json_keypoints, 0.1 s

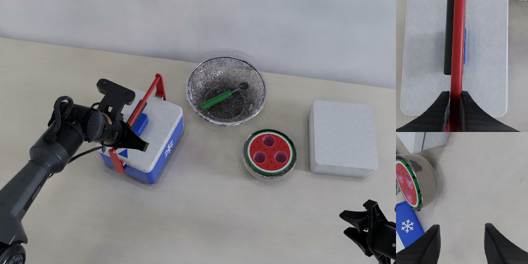R 277 -291 112, 46 57 -68, -56 -41 -72, 40. L 375 226 182, 38 -10 -92, -27 -96 -1, 10. Camera 8 -3 963, 45 7 -89, 16 -99 0
{"right": {"points": [221.5, -358.8, 194.0, 293.7, -278.3, 133.9, 260.2, -303.1, 90.6]}, "left": {"points": [329.4, 238.5, 292.4, 371.3, 211.9, 182.1, 379.5, 240.9, 182.3]}}

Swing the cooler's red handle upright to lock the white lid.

{"right": {"points": [221.6, -358.8, 194.2, 293.8, -278.3, 134.1, 260.3, -303.1, 90.7]}, "left": {"points": [329.4, 238.5, 292.4, 371.1, 211.4, 182.1, 379.7, 241.4, 182.3]}}
